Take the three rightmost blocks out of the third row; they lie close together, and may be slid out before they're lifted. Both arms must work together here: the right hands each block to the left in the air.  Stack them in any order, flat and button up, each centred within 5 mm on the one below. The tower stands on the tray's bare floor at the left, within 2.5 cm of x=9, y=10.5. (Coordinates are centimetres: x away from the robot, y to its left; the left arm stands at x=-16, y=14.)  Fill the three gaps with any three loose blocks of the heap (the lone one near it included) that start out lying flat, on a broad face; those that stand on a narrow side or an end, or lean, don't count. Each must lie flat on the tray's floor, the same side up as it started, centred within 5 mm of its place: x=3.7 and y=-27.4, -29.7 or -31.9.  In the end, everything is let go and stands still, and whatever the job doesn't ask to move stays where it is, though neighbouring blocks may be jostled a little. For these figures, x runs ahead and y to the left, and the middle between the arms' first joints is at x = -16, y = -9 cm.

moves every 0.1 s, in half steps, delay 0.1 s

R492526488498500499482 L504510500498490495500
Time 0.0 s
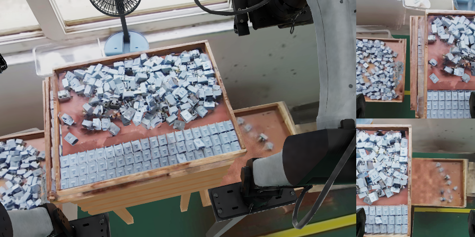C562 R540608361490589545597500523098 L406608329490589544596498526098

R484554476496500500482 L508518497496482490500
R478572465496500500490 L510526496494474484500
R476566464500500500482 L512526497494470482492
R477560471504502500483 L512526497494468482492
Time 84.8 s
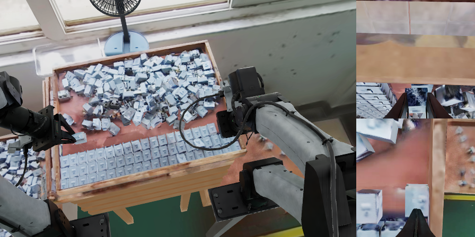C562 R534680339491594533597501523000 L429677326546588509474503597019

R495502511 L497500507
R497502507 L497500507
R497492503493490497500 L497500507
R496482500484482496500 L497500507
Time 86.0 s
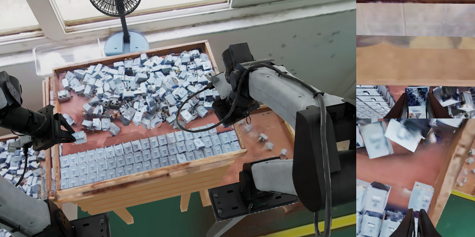C562 R532674342494599515583497555008 L429678327546588511475501597019

R497486497491444481507
R499488497491444481505
R500488494491444481507
R500488494491442481505
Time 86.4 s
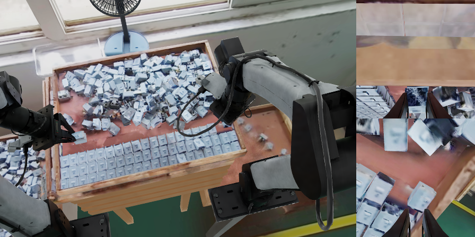C562 R531673342499599510566493575017 L429678327546588511475501597019

R499488493489442480507
R500488496489442480500
R500488494489444480506
R503488493489444480500
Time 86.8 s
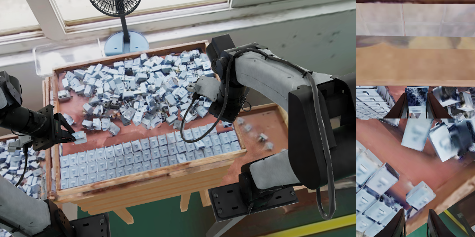C562 R530672342506600507543491590025 L429678327546588511475501597019

R501486492490444478507
R501486492490444478505
R503488493490444478507
R505488493487444479505
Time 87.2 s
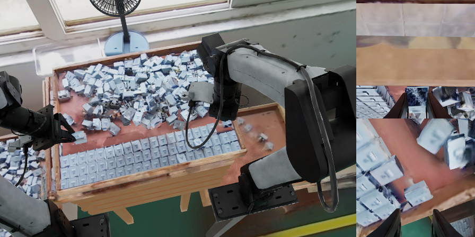C562 R529671342513599507517491598033 L429678327546588511475501597019

R505490493487444479510
R505490493488444477508
R505494493488446477500
R504496495487448479500
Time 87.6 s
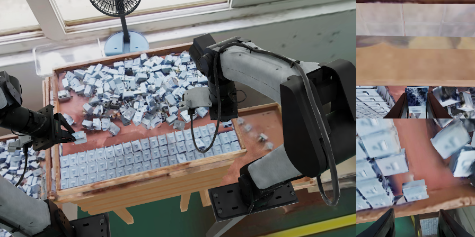C562 R529670342519598508490494599043 L429678327546588511475501597019

R506506496489464485500
R508512497494476489500
R508516497494486493500
R506514496496492494500
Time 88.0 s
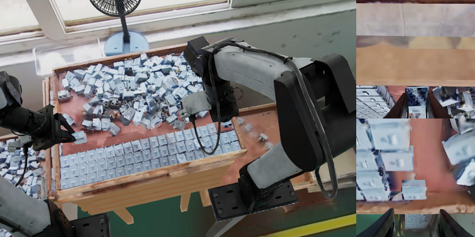C562 R529671343523597508477497597043 L429678327546588511475501597019

R505518493495494496500
R506518492495496496500
R508522492495496496500
R508524492495496496500
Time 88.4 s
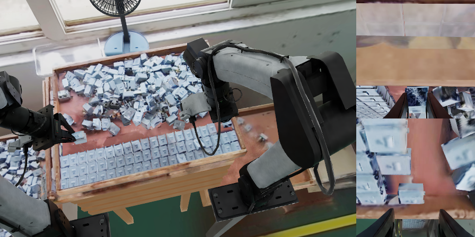C562 R529674343523597508476497597043 L429678327546588511475501597019

R508518492495496496500
R508512492497496497500
R508506492
R508504490495498496500
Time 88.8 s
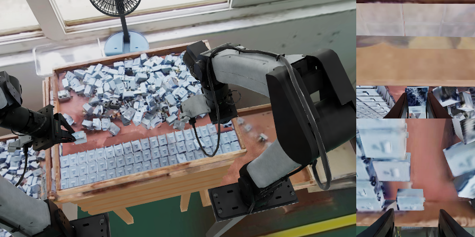C562 R529676344523597509475497597043 L429678327546588511475501597019

R508504490495498496500
R508502490495498496500
R508502490495498496500
R508502490495498496500
R508502490495498496500
R508502490495498496500
R508502490495498496500
R506502490
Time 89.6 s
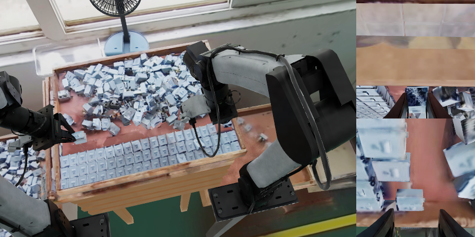C562 R529676344524597509474497597043 L429678327546588511475501597019

R506504490
R506504490
R506504490
R506502492
R504502491
R504502491
R503502493
R503502493
R505510493 L500500500500500500516
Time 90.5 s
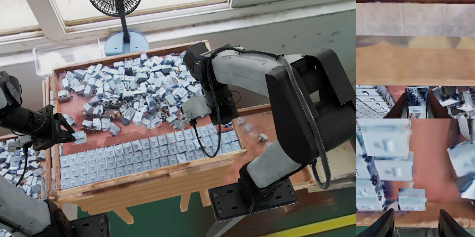C562 R530676343524597508474498597043 L429678327546588511475501597019

R505518493497504497500 L500500500500500500516
R507524494 L494488500500500500513
R504526502 L486476496
R502526505503506499500 L483464495
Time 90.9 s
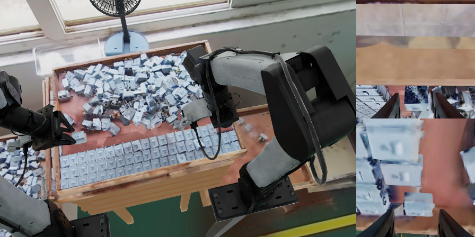C562 R531679341526596505474502596043 L428677327546588511474501597034

R499526508504506500500 L480456496
R499518508504506500500 L492448494500490500507
R497508507504504500500 L503444488498476499507
R497502507504504502500 L515440485496464498512
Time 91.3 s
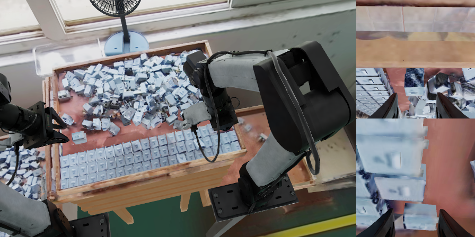C562 R531682342527596505475502597043 L426670327544588515471498596040

R498500506 L520444483493456497509
R498500506 L520468483490464494505
R498500506 L521478485488464493509
R496500505 L523484488488466493509
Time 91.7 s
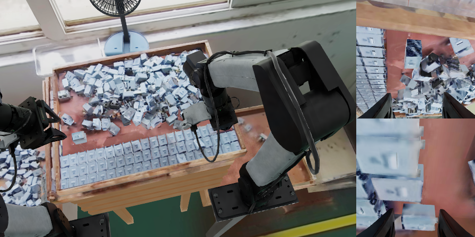C562 R531682342527596505475502597043 L427662326540588525454496589052

R496500505 L524482489490466494505
R496500505 L516486494492474494500
R498500506 L514498497491482496500
R498500506 L514510502491488496500
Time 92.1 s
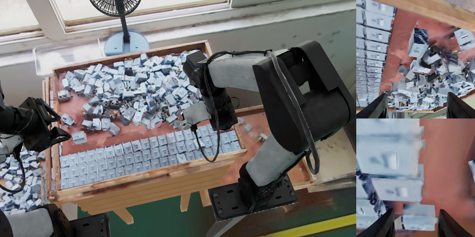C562 R531682342527596505475502597043 L430659325539588529443498582056

R498500506 L517514505493492497500
R497500503 L514514508496494500500
R497500503 L512512512497494501500
R497500503 L508510512
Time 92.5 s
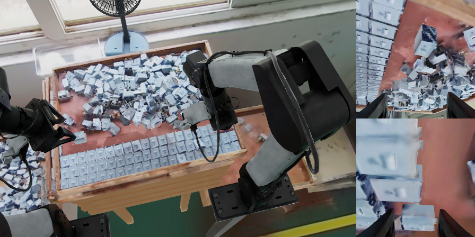C562 R531682342527596505475501597043 L433660325540588527442501581056

L502508510
L499506508
L498506506
L498506504
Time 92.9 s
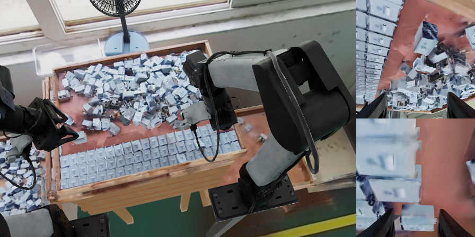C562 R531682342527596506476501597043 L434660326540587528441501581056

L498506504
L498506504
L498506504
L498506504
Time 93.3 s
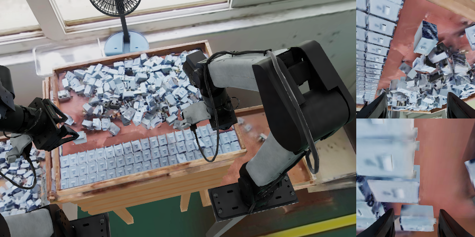C562 R531682342527596506476501597043 L434660326540587528441501581056

L498506504
L497506503
L497504501
L497504501
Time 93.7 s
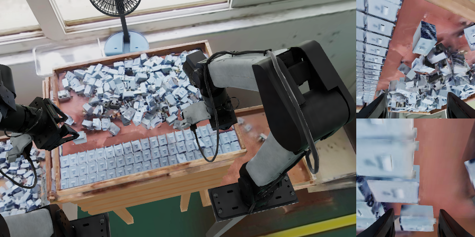C562 R531682342527596506476501597043 L433660326539588528440501580056

L500504500
hold
hold
hold
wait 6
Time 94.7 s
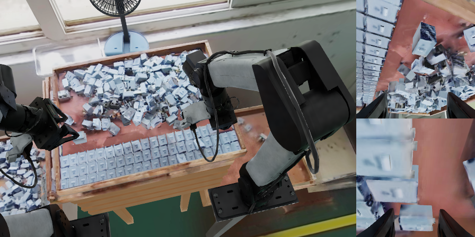C562 R531682342527596506476501597043 L433661326538588527440501580056

hold
hold
R500500500500500500476
R500500500500500500476
R500500500500500500487
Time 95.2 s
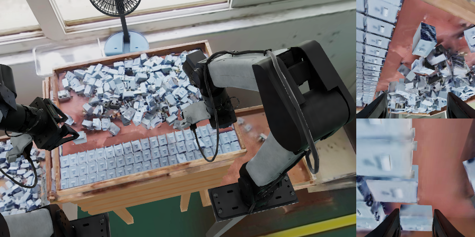C562 R531682342527596506476501597028 L433661326538588527440501580056

R500500500500500500491
R500500500500500500491
R500500500500500500491
R497474501
R495446502
R487424501
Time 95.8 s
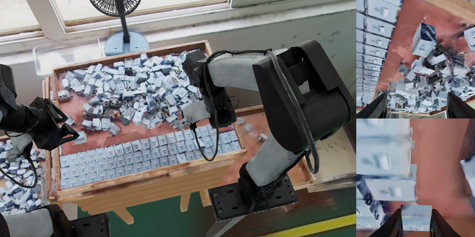C562 R530680344527596506476500597028 L433661326538588527440501580056

R482416492
R477434477497516497490
R476456468493534497490
R472474462491548496490
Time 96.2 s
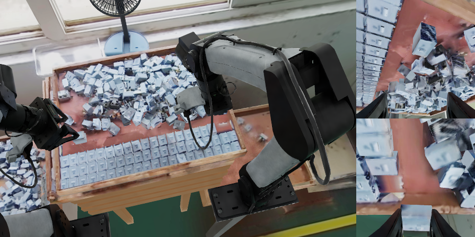C562 R525669346525596509481496598028 L433661326538588527440501580056

R468486463491556496490
R460492461491558496490
R457492462493560497490
R454492465494562498490
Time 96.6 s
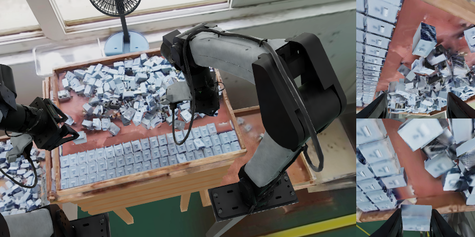C562 R518667343526596500506499600028 L433661326538588527440501580056

R454492465494564498490
R454492465495564496490
R452492465495562496490
R449492466495562496490
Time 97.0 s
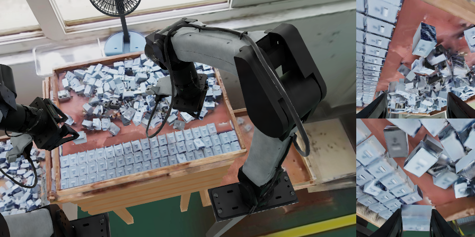C562 R509666341524597492535499594028 L433661326538588527440501580056

R449492466494562498490
R446490469494562498490
R443490470494562498490
R439490470493562495490
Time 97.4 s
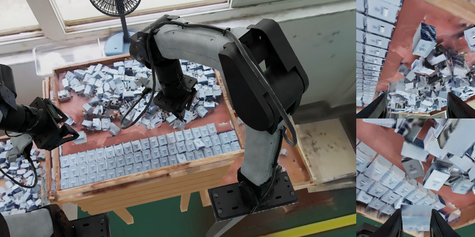C562 R499665339520597486560500580028 L433661326538588527440501580056

R437492469493562495490
R436492471493562495490
R434492472493562495490
R443492476493562495490
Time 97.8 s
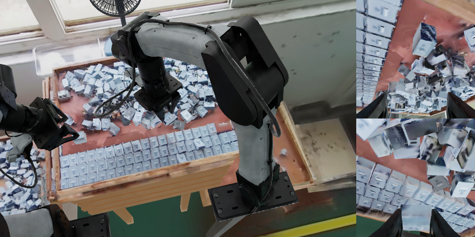C562 R488665337514597480580501560028 L433661326538588527440501580056

R451492477493562495490
R460494477493562495490
R459492478493562495490
R454494481493560495490
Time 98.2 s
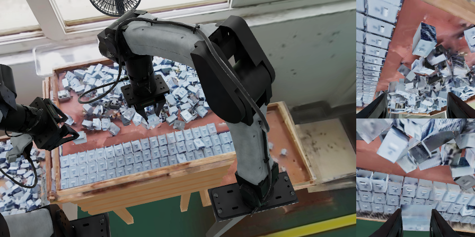C562 R480664336507597476594502534028 L433661326538588527440501580056

R451496484495560496490
R451496484494560498490
R450498485496560498490
R444496489498560499490
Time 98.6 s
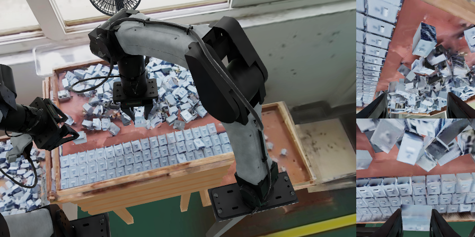C562 R473663334500596473600501506028 L433661326538588527440501580056

R440498494498560499490
R437498495498560499490
R439498496498560499490
R439498496498560499490
